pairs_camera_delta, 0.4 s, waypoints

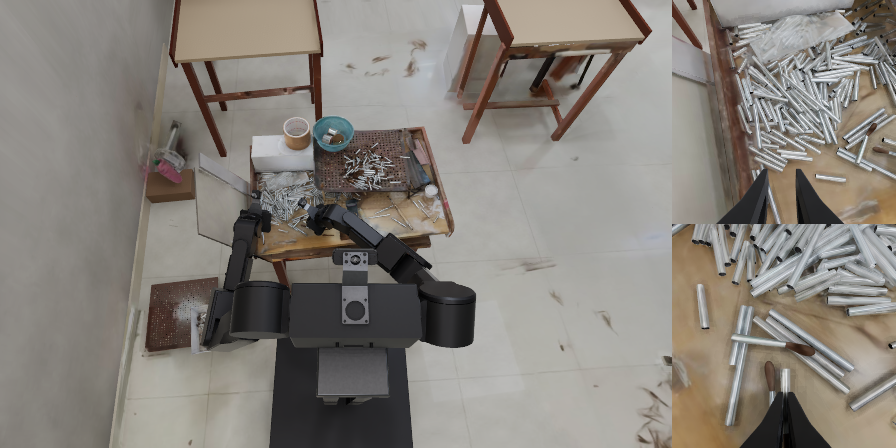R -100 -5 1390, -53 13 83, 47 -78 42, 3. L -256 -34 1293, 9 -29 95, 99 13 -5, 17. Camera 1263, 1 -46 -89

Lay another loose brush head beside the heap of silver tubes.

R: position x=+6 y=-5 z=+2 rotation rx=+0.0 ry=+0.4 rz=+0.7 grip=-3 | L: grip=+1
